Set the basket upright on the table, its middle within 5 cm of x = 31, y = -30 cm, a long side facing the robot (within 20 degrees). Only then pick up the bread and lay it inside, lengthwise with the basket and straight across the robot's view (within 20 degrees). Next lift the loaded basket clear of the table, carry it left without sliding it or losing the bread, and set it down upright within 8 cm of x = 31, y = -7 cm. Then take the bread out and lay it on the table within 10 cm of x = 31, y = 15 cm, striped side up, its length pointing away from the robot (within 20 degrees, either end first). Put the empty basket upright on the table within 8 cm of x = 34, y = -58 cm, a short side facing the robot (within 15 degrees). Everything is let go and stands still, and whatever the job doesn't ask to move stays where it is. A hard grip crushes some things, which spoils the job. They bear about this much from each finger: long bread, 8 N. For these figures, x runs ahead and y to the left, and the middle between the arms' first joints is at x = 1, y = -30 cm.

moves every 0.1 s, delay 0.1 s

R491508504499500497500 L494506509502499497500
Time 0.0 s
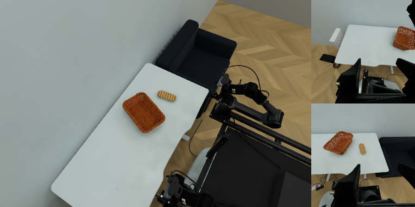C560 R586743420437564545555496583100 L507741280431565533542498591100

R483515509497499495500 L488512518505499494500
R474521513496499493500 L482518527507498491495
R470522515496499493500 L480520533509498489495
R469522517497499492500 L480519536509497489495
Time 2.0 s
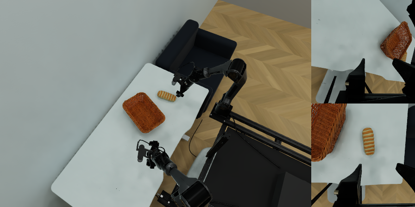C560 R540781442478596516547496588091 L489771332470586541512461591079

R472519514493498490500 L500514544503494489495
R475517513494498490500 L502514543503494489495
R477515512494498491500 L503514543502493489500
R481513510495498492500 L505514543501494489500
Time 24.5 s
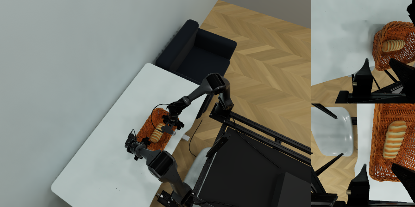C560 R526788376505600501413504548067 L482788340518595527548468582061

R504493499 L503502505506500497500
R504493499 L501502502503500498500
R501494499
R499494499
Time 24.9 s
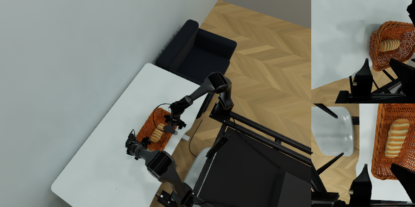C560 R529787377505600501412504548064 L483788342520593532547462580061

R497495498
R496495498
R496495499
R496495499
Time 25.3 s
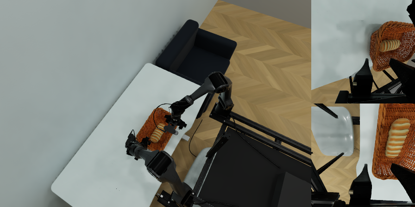C560 R530787376505600501413504548064 L483788342521592532547462580061

R496495499
R498497499
R499498500
R499499500
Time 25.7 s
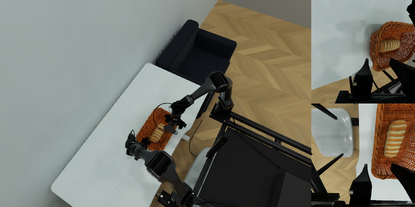C560 R529786376503600501413502549064 L483788342521592532547462580061

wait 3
L502508505
L504516510
L505524513
L506528515
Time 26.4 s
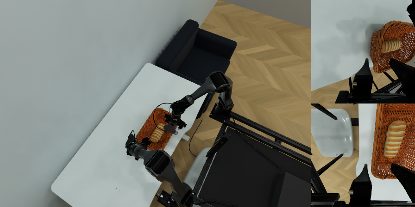C560 R529786376503600501413502549064 L483792343521592532546462580061

L506529515
L506529514
L505525513501500502484
L504522512501501502484
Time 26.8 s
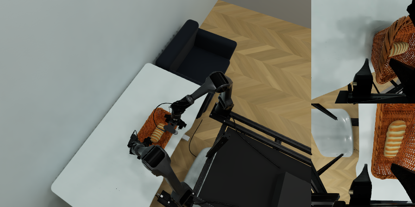C560 R529786376503600501413502549064 L486802347522592532546462580058

L502513509501501501470
L501506506501501501477
L500501505501500501471
L499499505501500501481
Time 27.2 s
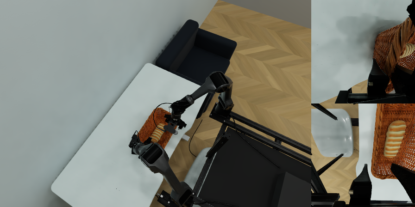C560 R529786376503600501413502549064 L487807348521592532546462580019

L499499504501501501487
L499499503501501501487
L498484503501500501487
L499469503
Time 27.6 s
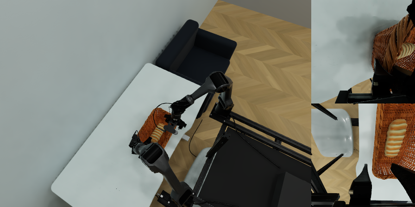C560 R529786376503600501413502549064 L487807348521592532546462580013

L499456503
L501449503
L502462502
L502477502
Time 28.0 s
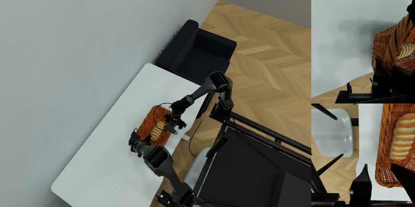C560 R529786376503600501413502549064 L486796349519593532546463580013

L501488502
L501491503
L500491503
L500491503
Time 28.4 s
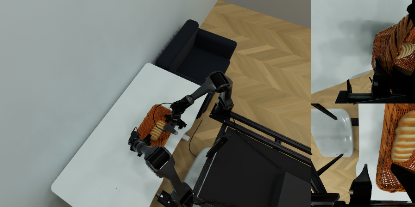C560 R529786376503600501413502549064 L486794348520593532546463580013

L500492503
L500495503
L500498502
hold
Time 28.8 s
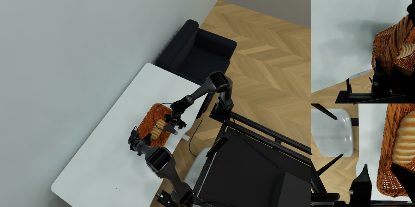C560 R529786376503600501413502549064 L486792349520592533547462580013

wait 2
L494500489
L488500479
L483500469
L482502462
L483503459
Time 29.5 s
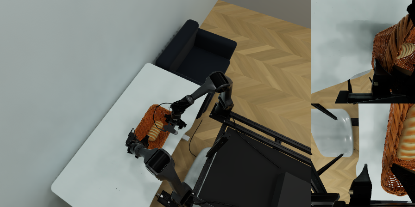C560 R529786376503600501413502549064 L482791344519592534546461580013

L484503459
L485502459
L485502459
R507502504501500496500 L483502456
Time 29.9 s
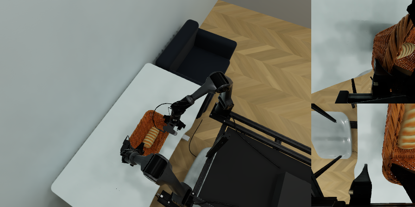C560 R525785374497600498412498547064 L476791334520592534545461580013

R513505508503501494500 L480502454
R518508513504502491500 L477503451499503502490
R524512519505504488500 L474503450499503502490
R528514524506505486500 L471503448499503503490
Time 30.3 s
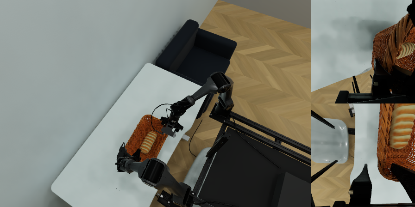C560 R519781368487599493410491543064 L472790324523591535542458580013

R533518529507507484500 L468504446498504504490
R539522535509508481500 L468506446498504506490
R543525538510508478500 L471508447499505505490
R535522530508505482500 L483512462500504502490
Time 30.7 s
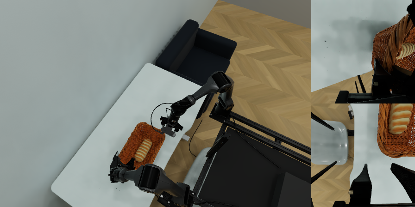C560 R523782371493600496412496546064 L462791310519592533544462581013

R507504504502500496500 L495519479501503498490
R490496491498498505500 L502523490500502497490
R489495491498498505500 L503523494500502497490
R490495492498498505500 L502520497
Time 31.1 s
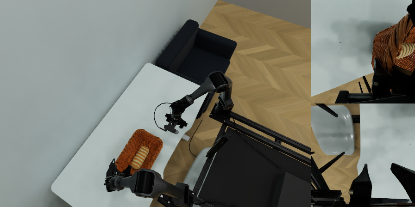C560 R531787378507600502414505550064 L459795303520592533547462580013

R492496494498498504500 L501518498
R495497496 L501515499
R498498497 L502514499
R499498498 L502513499
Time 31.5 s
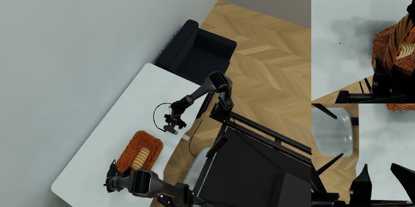C560 R529786377503600501413502549064 L459800302520592532547462579013

R500498499 L502514499
L503514499
L503514499
L503513498
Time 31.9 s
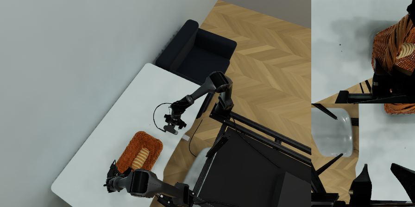C560 R529786376502600501412502548064 L459802302520592532547462579013

L504514498
L504511498
L504508499
L504506499
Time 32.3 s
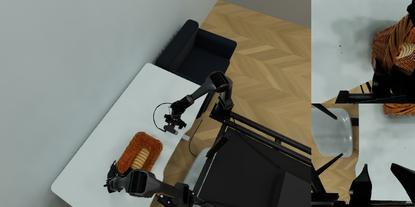C560 R529786376502600501412502548064 L459805302520593532548462579013

L504506498
L505506498
L504505498
L504504499
L504503499
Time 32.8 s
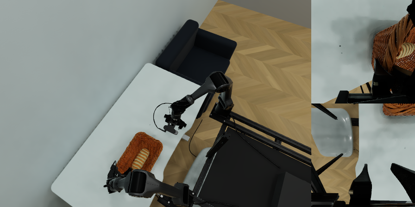C560 R529786376502600501412502548064 L459805302520592533547462579013

L503502499
L503501499
L503501500
L503501500
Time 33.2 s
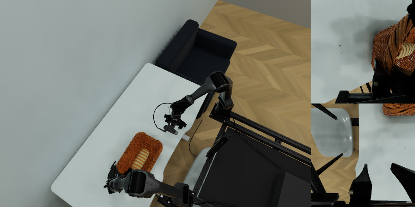C560 R529786376502600501412502548064 L459806302520592533547461579013

hold
hold
hold
hold
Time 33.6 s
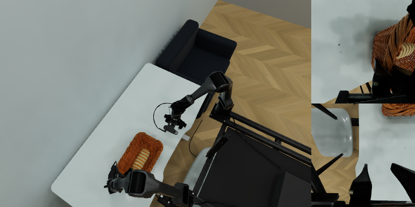C560 R529786376502600501412502548064 L460806302521592533547461579013

L500500500500500500527
L500500500500500500527
L500499500500500500540
L500499500500500500525
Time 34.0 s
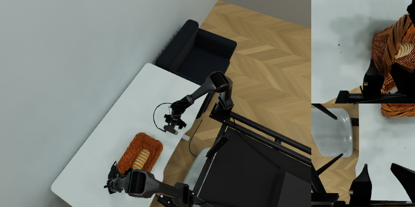C560 R529786376502600501412502548064 L460806302521592533546461580043

L497487495500500500513
L495474490
L493460488
L490451488
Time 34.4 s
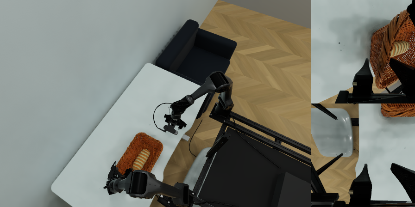C560 R529786376502600501412502548064 L460802301522591534546460579061

L496459501498507503500
L504471513496514504500
L511485523495520504500
L514492528494522505500
